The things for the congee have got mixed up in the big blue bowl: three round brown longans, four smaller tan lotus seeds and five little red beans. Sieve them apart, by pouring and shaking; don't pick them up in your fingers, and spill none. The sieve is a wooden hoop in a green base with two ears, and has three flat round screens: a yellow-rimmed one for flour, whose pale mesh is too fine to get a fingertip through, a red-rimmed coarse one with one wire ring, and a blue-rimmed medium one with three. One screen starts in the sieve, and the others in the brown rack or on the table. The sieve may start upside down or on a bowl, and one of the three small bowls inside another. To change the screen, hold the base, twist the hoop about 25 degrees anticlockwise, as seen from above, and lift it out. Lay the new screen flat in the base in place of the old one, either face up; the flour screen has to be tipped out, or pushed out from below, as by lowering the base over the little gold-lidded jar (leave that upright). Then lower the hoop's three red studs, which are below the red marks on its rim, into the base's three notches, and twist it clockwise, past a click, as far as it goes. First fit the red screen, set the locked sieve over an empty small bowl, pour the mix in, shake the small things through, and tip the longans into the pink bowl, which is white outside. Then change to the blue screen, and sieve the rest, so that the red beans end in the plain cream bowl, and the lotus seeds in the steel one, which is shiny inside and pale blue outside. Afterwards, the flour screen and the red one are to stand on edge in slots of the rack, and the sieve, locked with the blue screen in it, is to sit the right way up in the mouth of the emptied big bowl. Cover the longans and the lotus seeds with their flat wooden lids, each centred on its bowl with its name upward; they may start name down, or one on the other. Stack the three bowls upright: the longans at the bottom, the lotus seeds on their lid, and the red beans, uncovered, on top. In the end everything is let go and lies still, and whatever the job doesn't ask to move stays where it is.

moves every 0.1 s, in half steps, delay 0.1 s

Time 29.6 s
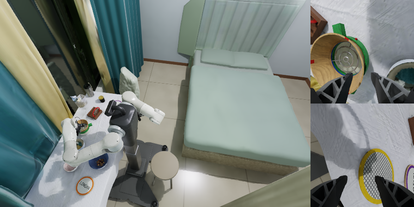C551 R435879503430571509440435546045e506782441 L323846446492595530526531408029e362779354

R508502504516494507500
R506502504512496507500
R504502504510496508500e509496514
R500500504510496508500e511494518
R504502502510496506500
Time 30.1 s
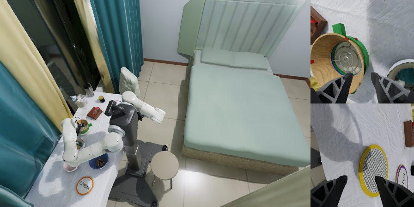C551 R437879504425565515442426534045e507781443 L323846446492595530526531408029e362779354

R504502502510496506500
R502502504510496506500
R500500504508498506500
R500500504508498506500
R500502504510496506500
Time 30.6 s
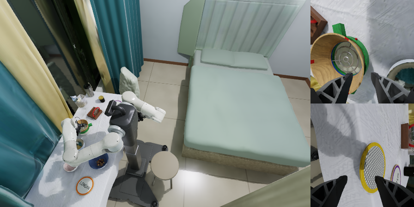C551 R439879506422560518444421525045e508781445 L323846446492595530526531408029e362779354

R500502502510496506500e507502514
R500500502508498506500e507502514
R502500502508496506500
R502502504508496506500
R500502502508498504500
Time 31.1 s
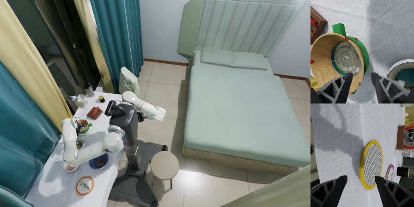C551 R440879507419555520447416516045e509782447 L323846446492595530526531408029e362779354

hold
R496500498
R494500498
R494500500
R494498500
R496498498
R496498498
R496498498
R496498498
R496498500
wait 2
R494504500503500516485
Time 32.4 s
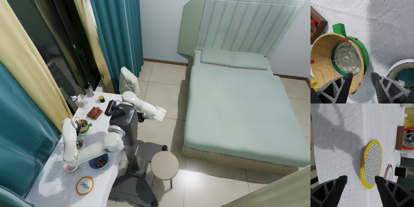C551 R440880507418554521448416513045e509784448 L323846446492595530526531408029e362779354

R490506502507500532485
R492516500508500536492
R492518500508500536500
R492518500508500534500
R492518500508500534500
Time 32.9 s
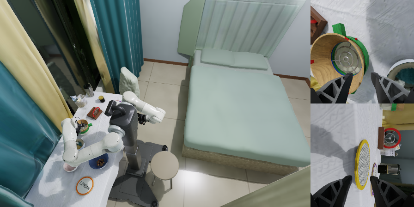C551 R438880508407527524474404506031e508795453 L323846446492595530526531408029e362779354

R490516500508500536500
R490518500508500536500
R488514503505500520500e482546537
R486512503e495514520
R488502501
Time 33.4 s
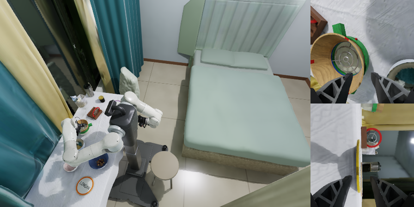C551 R436883508403502526498400500031e503809462 L323846446492595530526531408029e362779354

R488500503
R488498505
R490500502
R490500502
R490500502
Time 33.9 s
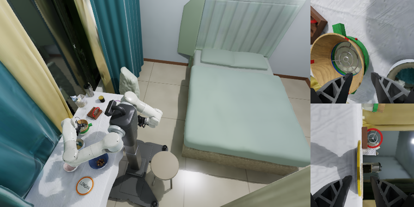C551 R434883508403502525498400500031e503809462 L323846446492595530526531408029e362779354

R490498502
R490498502
R490500502
R490500502
R490500502
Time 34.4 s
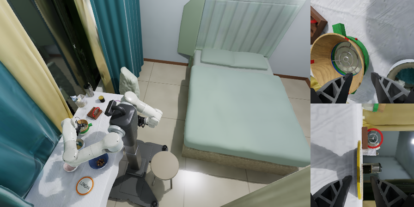C551 R432883509403502525498400500031e503810462 L323846446492595530526531408029e362779354

R490500502
R490500502
R492498502
R494498502
hold
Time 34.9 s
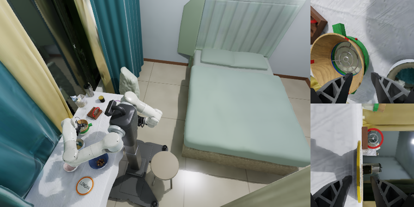C551 R431883509403502525498400500031e503810462 L323846446492595530526531408029e362779354

hold
hold
R498500502500500500470
R500500500500500500470
R500500500500500500483
hold
